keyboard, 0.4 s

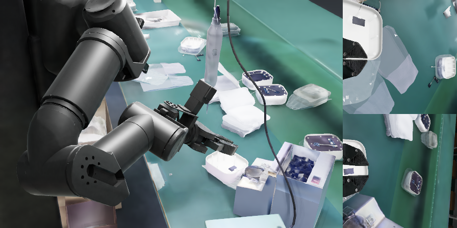R 158 652 915, 71 56 43, 52 0 -85, 18. L -101 690 1476, 30 69 65, 90 1 -43, 4. Camera 754, 0 51 86, 100 0 0

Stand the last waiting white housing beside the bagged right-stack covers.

L> d24 r1 s54 e5 x4
